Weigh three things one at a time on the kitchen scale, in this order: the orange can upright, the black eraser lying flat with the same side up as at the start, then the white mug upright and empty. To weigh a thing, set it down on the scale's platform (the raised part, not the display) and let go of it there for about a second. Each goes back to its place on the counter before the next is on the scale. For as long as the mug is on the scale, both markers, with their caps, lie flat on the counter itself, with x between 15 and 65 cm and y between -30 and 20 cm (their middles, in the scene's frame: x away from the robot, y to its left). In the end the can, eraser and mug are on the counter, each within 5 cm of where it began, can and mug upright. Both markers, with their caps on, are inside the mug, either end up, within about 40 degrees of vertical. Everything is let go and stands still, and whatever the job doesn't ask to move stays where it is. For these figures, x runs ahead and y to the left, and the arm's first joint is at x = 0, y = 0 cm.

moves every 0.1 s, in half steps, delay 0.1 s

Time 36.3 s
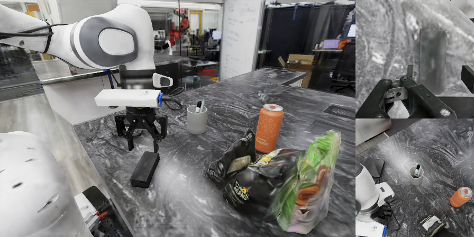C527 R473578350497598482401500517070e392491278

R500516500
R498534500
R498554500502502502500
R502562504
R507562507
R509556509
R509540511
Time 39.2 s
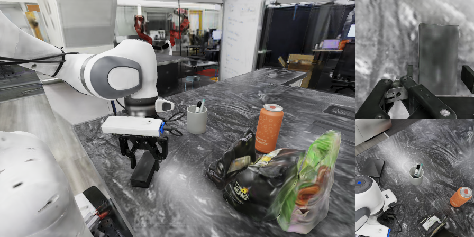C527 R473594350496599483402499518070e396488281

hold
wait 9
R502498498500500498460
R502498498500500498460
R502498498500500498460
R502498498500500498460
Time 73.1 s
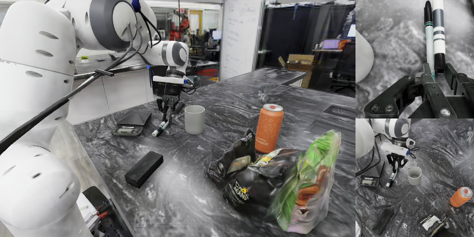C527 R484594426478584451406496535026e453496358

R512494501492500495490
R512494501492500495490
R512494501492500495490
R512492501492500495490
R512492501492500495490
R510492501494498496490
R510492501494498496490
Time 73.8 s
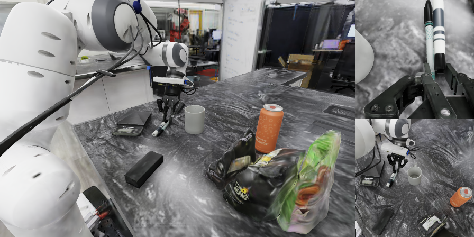C527 R485594426479584450406497535026e453497358

R510490501496500496490
R512490501496500496490
R512490501496500496490
R512490501496500496490
R512490501496500496490
R510490501496500496490
R508490501
R504492500
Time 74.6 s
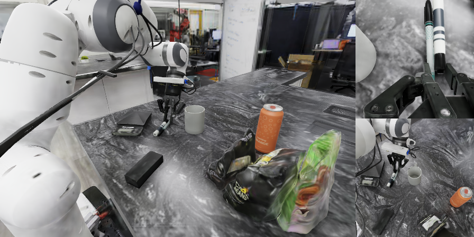C527 R486594427480584449406499535026e454497359

R502492498
R502492498
R500492496
R500492496
R500492496
R500492496
R500492496
R500492498
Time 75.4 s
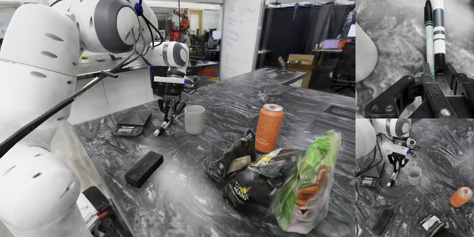C527 R486594427480583449406499535026e454498359

R500494498
R502498500
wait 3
R502504500
R500506500
R500506500500500500518
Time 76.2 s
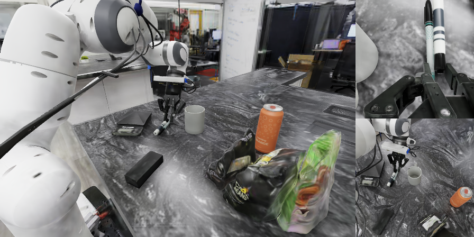C527 R486594426480583448406500535026e454498360

R500504500500500500518
R500504502500500500518
R500502502500500500511
hold
hold
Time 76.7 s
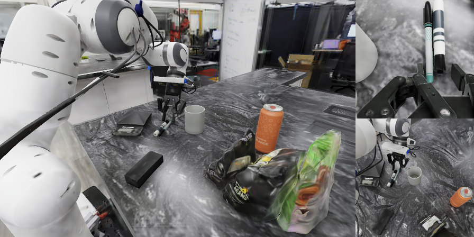C527 R486594427480583448406500535044e454498360

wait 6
R503484510
R508468519
R512450525504500498500
R518440527508500497500
R532424520516500495492
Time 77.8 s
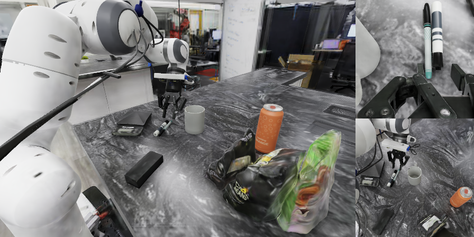C527 R487589429481584449406500535044e454498360

R543408511521498492492
R558396491531498489495
R570390474537496489500
R577406458543496487500
R574430446543496487500
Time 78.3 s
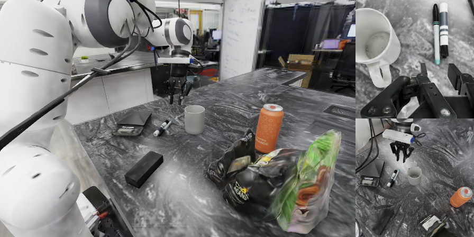C527 R499571431487592463407501537035e452492353

R558456441537494489500
R549476436537494491500
R547486434537494491500
R541494437536496493500
R537498435534496495500
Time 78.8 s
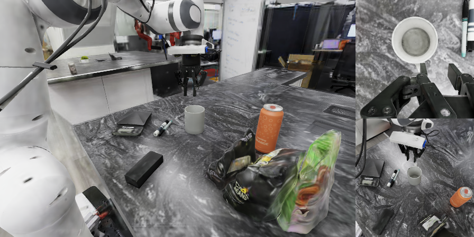C527 R513563422495598481407503536035e447484339

R529502439530496496500
R524506446528496496500
R516508455524496496500
R507510467520494498500
R502510474518494499500
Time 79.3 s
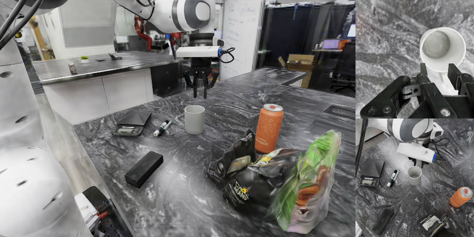C527 R521562413499600490407502537035e443480330

R500510478516496501500
R500510480516496501500
R502510480514496501500
R503508482514496499500
R503508482514496499500
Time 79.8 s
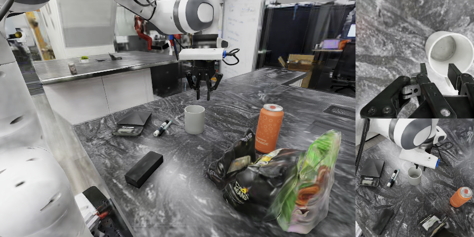C527 R523562410499600494407502536035e442479328

R501508484514496499500
R497508486514496499500
R493506491512496501500
R492506495512496501500
R490506497512496501500
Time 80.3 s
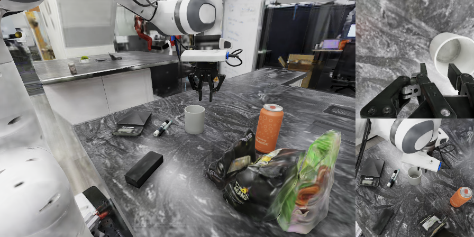C527 R525563408500600495407502536035e441478326

R490506497510496501500
R492506495510496499500
R492504495510496499500
R492504495510496499500
R492504497510496499500
R492506497510496499500
R492506497510496499500
R492506497510496499500
R492506497510496499500
R492506495510496499500
R489506493508498501500
R489506493506498502500
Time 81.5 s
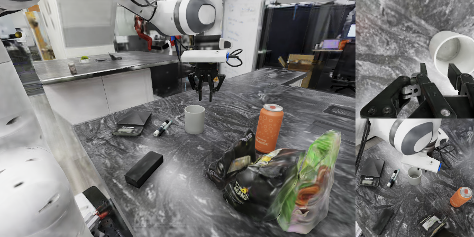C527 R525563408500600498406501535035e441478326

R492506497
R494506498
R494508498
R494508500
R494508500
R494508500
R494506500
R494506500
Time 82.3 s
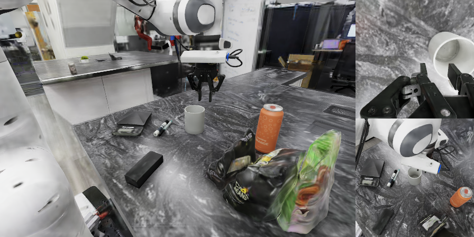C527 R524563408500600499406500535035e440478325

R496506498
R496504498
R496504498
R496504500
R496504500
R496504500
R496502500
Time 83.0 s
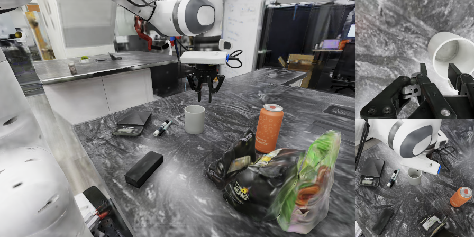C527 R524563408500600500406500535035e439478324

hold
hold
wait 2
R500518500
R498534500
R498550500
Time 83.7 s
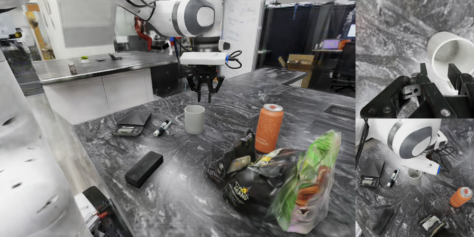C527 R524564408500600500406500535035e439478324

R498556502
R500554502
R502548504
R504532506
R506526506
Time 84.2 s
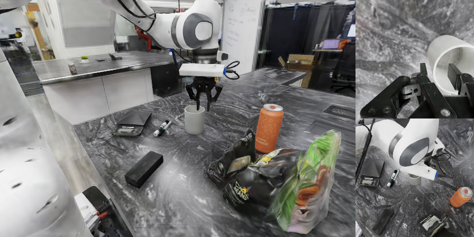C527 R523573407500600500406500534035e440478324

R507524507
R507524507
R505526508
R505528508
R505528508
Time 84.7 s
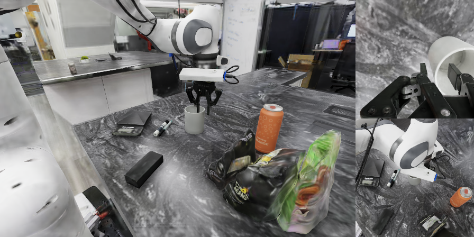C527 R523576407500600500406500534035e440478325

R507522507
R507516507
R507510507
R507506507
R505506508
